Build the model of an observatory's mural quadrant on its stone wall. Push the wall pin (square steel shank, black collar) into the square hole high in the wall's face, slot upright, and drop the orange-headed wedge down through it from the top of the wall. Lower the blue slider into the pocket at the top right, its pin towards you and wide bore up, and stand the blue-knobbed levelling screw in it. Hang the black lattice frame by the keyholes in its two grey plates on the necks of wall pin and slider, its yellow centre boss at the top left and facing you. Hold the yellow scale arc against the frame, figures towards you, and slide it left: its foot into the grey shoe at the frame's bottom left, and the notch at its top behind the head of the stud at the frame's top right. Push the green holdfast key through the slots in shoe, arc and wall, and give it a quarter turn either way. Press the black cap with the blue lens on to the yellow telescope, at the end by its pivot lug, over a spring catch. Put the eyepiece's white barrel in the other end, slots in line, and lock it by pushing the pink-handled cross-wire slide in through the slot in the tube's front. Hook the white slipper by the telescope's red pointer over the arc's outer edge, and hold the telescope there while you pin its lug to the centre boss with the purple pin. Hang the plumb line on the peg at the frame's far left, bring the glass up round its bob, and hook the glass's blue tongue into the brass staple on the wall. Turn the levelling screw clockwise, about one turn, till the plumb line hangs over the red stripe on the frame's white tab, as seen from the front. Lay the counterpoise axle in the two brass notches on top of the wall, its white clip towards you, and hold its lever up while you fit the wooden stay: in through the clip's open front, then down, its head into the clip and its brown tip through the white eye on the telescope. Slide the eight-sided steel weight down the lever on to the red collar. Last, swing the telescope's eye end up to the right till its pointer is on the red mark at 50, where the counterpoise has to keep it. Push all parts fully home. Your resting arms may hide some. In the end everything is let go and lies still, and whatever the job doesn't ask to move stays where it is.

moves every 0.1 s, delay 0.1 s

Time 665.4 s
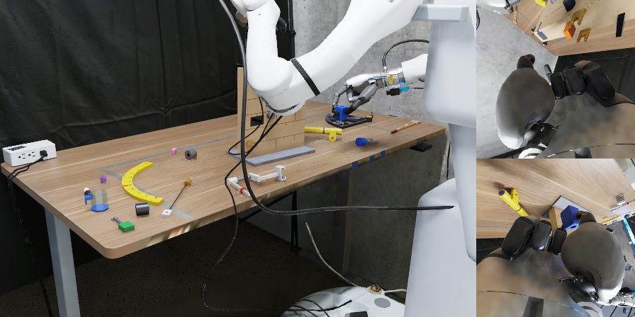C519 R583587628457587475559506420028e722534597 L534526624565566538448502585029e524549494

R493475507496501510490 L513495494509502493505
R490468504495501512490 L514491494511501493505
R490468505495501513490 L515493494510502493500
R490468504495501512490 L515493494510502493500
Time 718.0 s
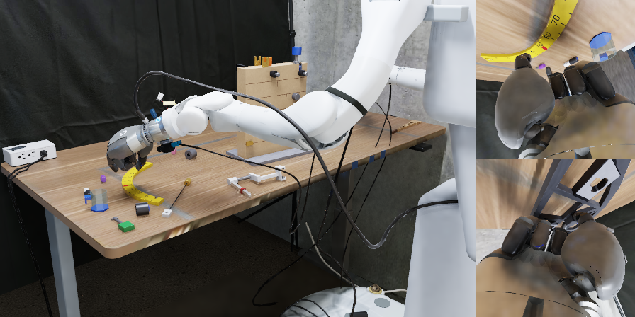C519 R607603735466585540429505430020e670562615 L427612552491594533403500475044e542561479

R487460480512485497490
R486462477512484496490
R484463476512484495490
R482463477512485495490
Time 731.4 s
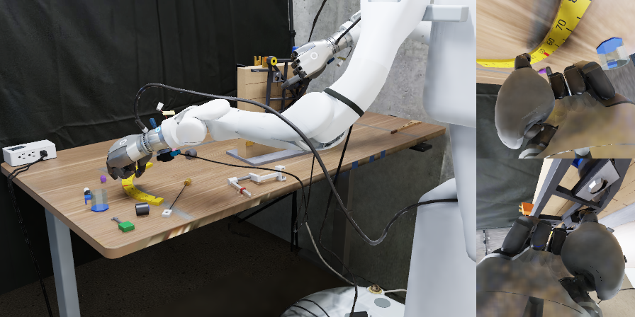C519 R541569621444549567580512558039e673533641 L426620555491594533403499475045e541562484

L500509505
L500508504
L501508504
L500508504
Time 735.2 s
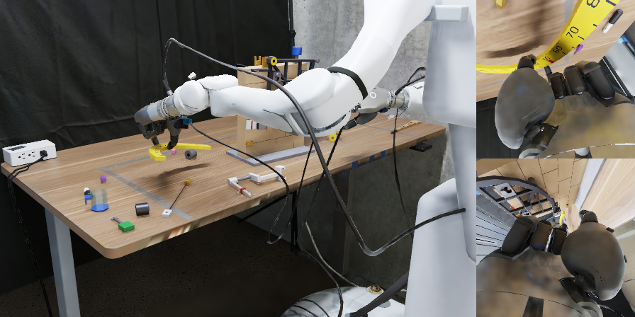C519 R577593604422542545560571538032e713533614 L451601569495598517409489540026e537548463

R537517496492501507500 L516487508496512504490
R526513496494501504500e510507481 L509490504498507503490
R511509498e507506486 L514489507497511503490
R502502500 L522486510496516504490
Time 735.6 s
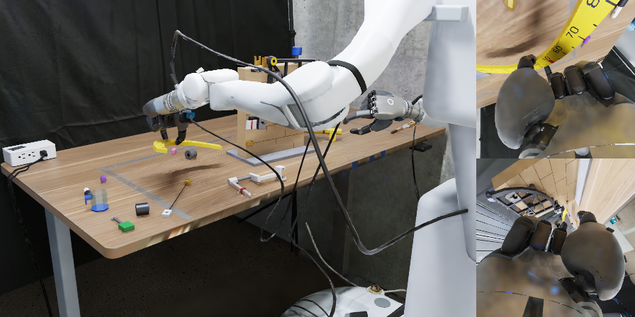C519 R585597603420541543557576533031e715534610 L457598572495599514415488552026e535544462

L526482513496519506490
L527482513496519506490
L528483514496519506490
L528482514496519506490
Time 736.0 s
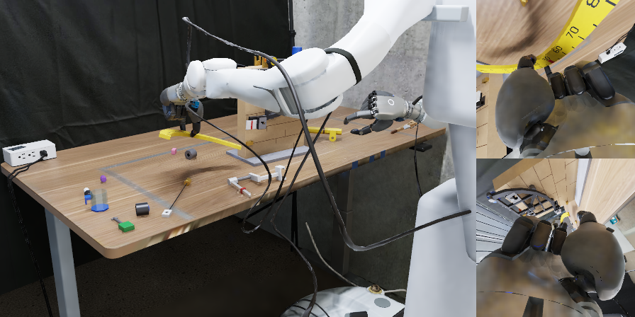C519 R585597603420541543557576533031e715535609 L469593577491599510434486574026e532538460

L516487509498511504490
Re503503494 L516487508498511505490
Re503503493 L523486509497515507490
L529483511497519508490
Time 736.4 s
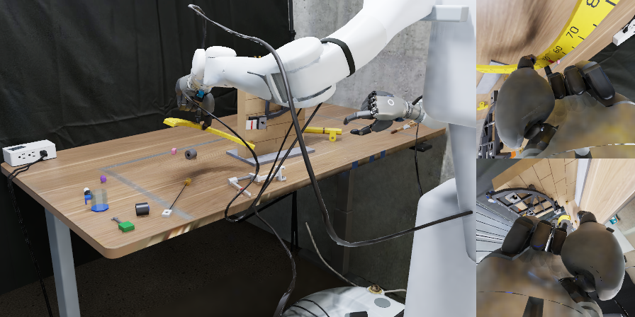C519 R585597603420541543557576532031e716535608 L479588581485599509454485587026e528532460

L529483509497519509490
L527484507497518510490
L527484506497518510490e496495502
L526485503497517510490e497499503
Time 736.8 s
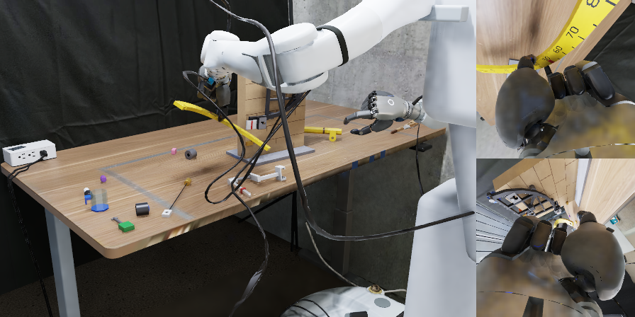C519 R585597603420541543557576532031e716535607 L490584583476597508477486596026e526528460

L525484503497516511490
L523486501497516512490
L522487499496517512490
L522488498496516513490e498502503
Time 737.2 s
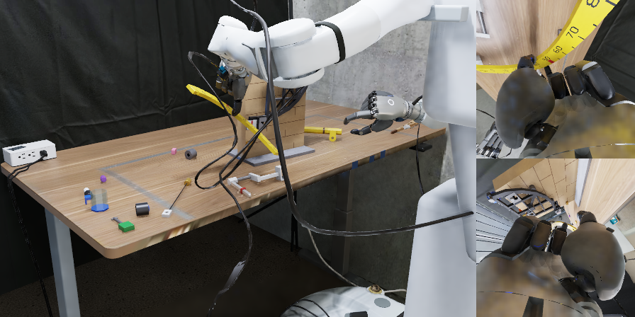C519 R585597603420541543557576532031e716535607 L501580582462592510504491599026e524526461

Re502502494 L521489499496515514490e499507504
Re502502494 L522489502497515513490
L521489502497515513490
L521492500496515513490e495500507
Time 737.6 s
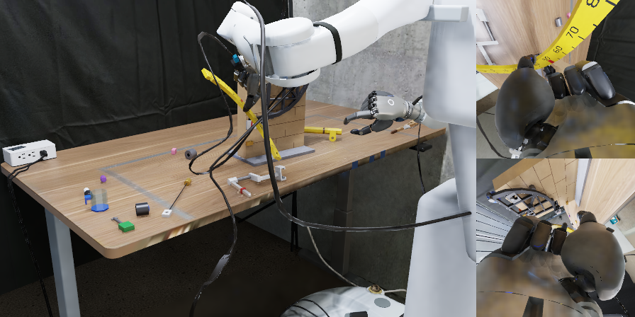C519 R585597603420541543557576532031e717536606 L509577582450585514523498597026e523526462

L522494500496515514490e495505510
L521494504496514514490
L522494505496514514490
L520496507495514515490
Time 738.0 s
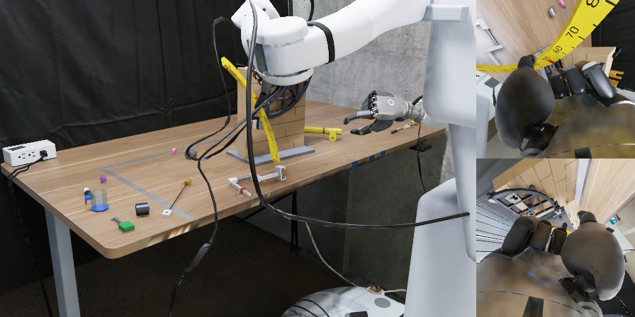C519 R585597603420541543557576532031e717536606 L518576582438576520542511590026e520527467

L521497509495514515490e488509526
L522496512496514515490e487513532
L524496516497514515490
L523498519496514515490
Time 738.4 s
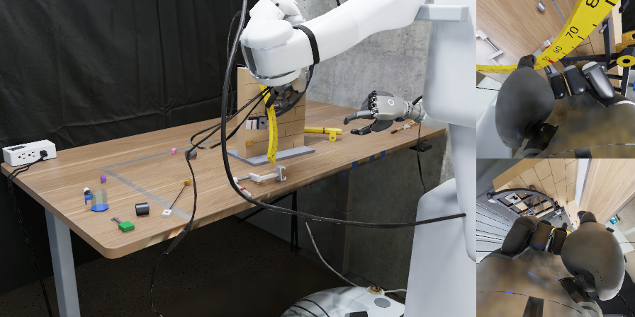C519 R585597603420541543557576532031e717536606 L526577585427563526553528580026e516529479

L525499521496514515490
L526499525496515515490
L527501527495515514490e489497558
L526503529496513514490e491491559
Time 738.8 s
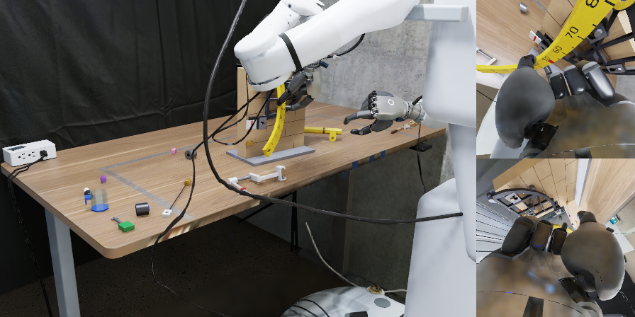C519 R585597603420541543557576532031e717536606 L537579595421549538560547565026e512533501

L523503530496512514490
L517502523497509510490
L516503524497508509490
L517504528497509511490e502480549
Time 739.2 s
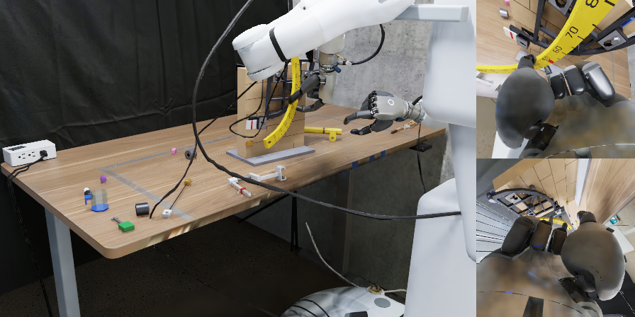C519 R585597603420541543557576532031e717536606 L545581605420539546560559555026e512530521

L518504525497508510490e501474545
L514502525497508511490
L514503530497509512490
L517504530497509510490
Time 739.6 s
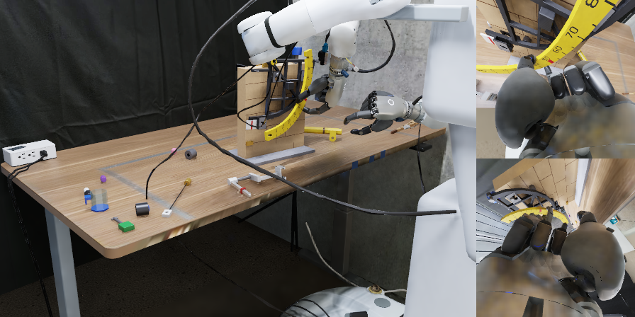C519 R585597603420541543557576532031e717536606 L551583614421531553557568546026e515525535

L510502517498504506490e506475528
L506501515499503505490e503470523
L503499518499504507490
L505499517499504506490
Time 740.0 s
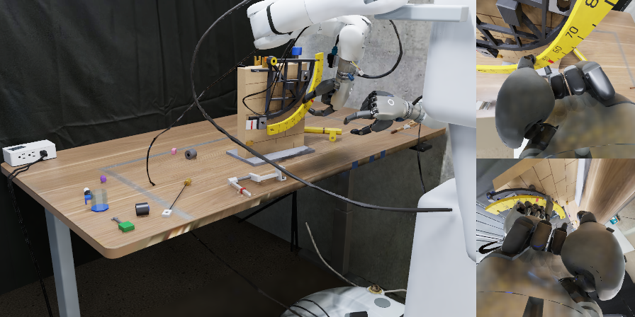C519 R585597603420541543557576532031e717536606 L555584621422526557554574540026e519518547

L506501513499503504490e508480518
L505501511500502503490e506476516
L501497510500502504490
L500498509500502503490
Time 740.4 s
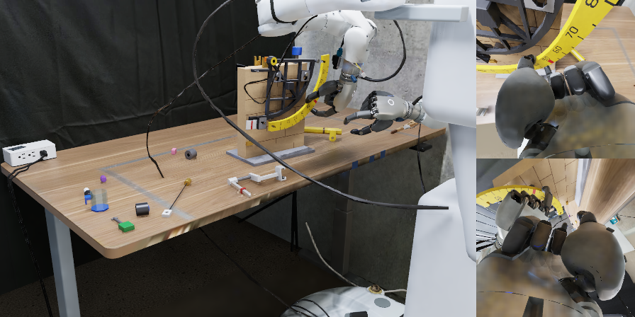C519 R585597603420541543557576532031e717536606 L558585625424524560552577536026e523512554

L502499508500502502490
Re502502495 L502500507500501502490e506484510
Re502502495 L503500508499501502490e507481511
L499497507
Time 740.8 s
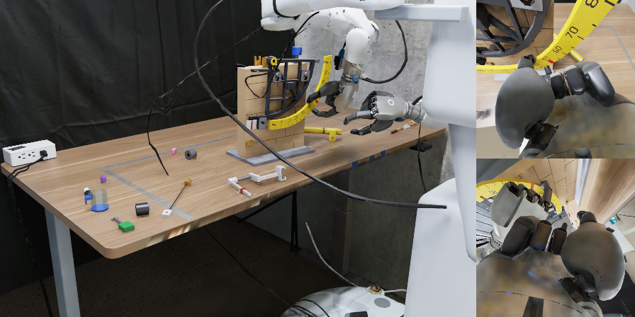C519 R585597603420541543557576532031e717536605 L560586627424523561552578534026e525509556

L498497504
L499499501
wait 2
L498498503501501500490
L497498506
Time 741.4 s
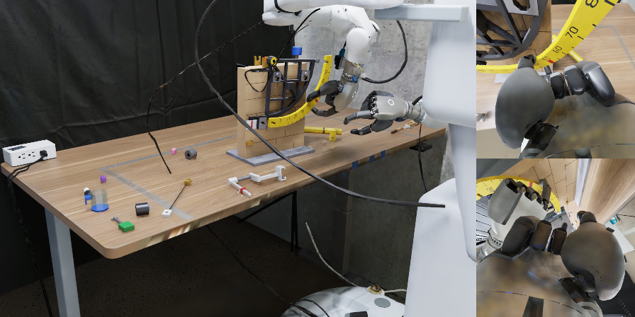C519 R585597603420541543557576532031e717536605 L559586629425522562551579534026e526507558

L497498505501501499490
L498498503
L499499501e499495500
Le500495501
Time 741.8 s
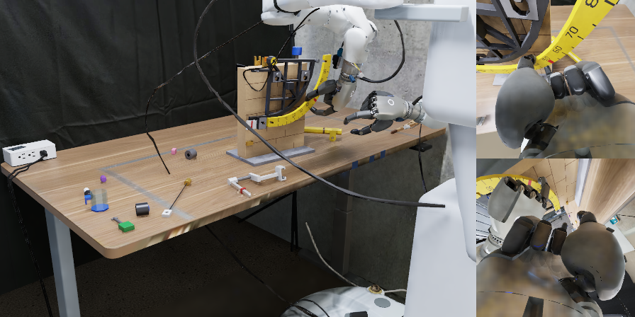C519 R585597603420541543557576532031e717536604 L559585630425523563552578534025e526507557

hold
hold
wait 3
L497500503
L495500505
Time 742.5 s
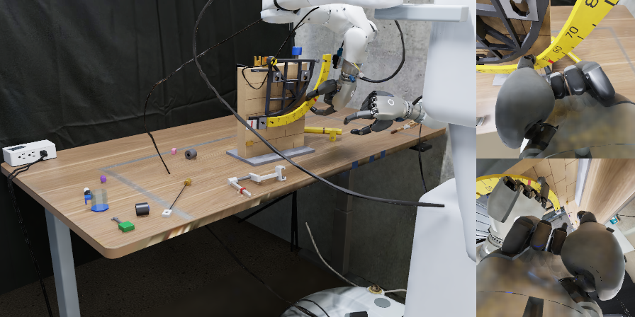C519 R585597603420541543557576532031e717536604 L559585630426522563553578534025e525506557

L495500504
L495499501
L495499499
L495499498
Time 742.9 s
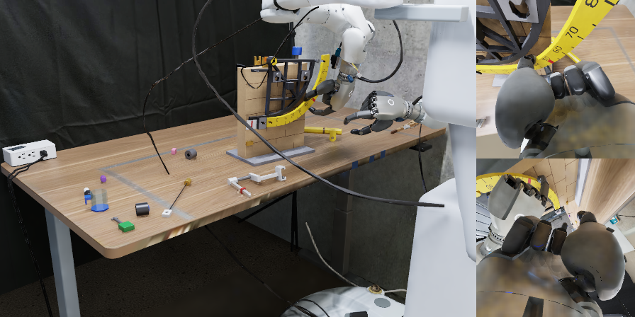C519 R585597603420541543557576532031e717536604 L557585631426522563552578534025e525505557

L497499498e497493499
L496499499e498492499
L494499499
L494500498
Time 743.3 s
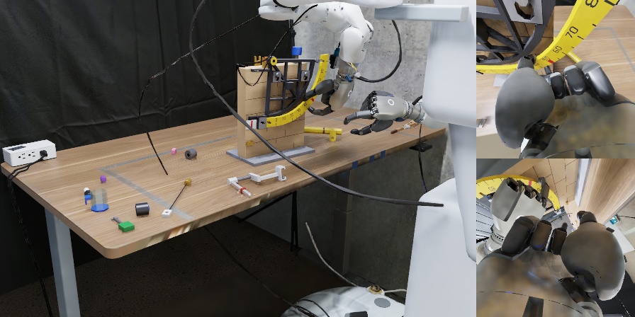C519 R585597603420541543557576532031e717536604 L556585630426522563552578534025e524504556

L495500497
L496500498
L497501499
hold
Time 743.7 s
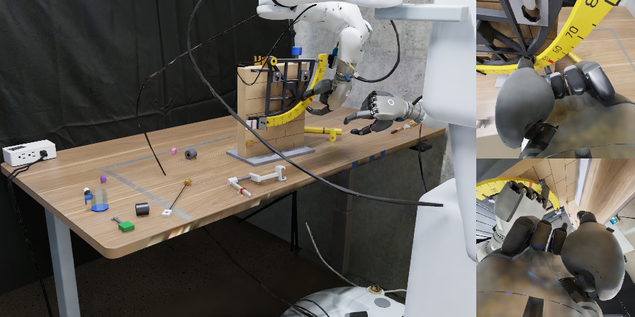C519 R585597603420541543557576532031e717536604 L555585630426522563552578535025e523503556

hold
L498501499
L498501498
L497501498
L496500497
L496500497
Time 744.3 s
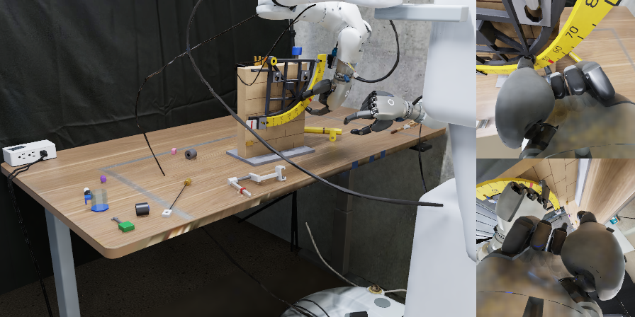C519 R585597603420541543557576532031e717536604 L554585629425522563552578535025e522503555

L497500498
L498500498
L498500498
L498500498
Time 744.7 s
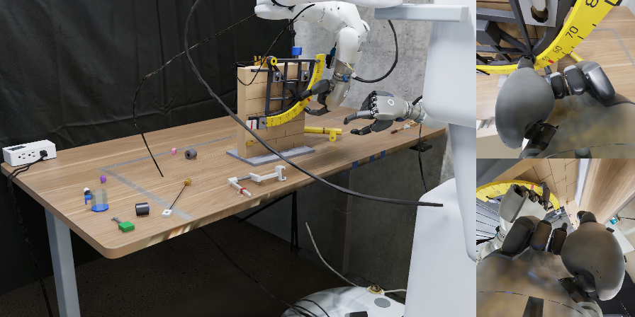C519 R585597603420541543557576532031e717536604 L553585628425522563552578535025e522503554

L498500499
L498500498
L498500498e498494498
L497500498e498494498
